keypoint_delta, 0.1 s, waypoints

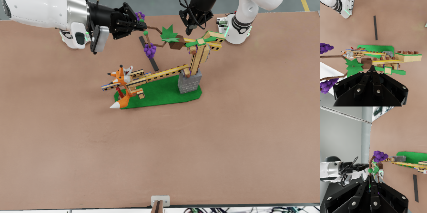R -68 493 460, 84 50 23, -48 87 -13, 7. L 96 570 509, -24 97 -7, 93 25 26, 1. Camera 1046, -2 94 34, 100 2 0

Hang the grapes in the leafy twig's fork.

R500507500498507499504495501 L500500501496499497504501499
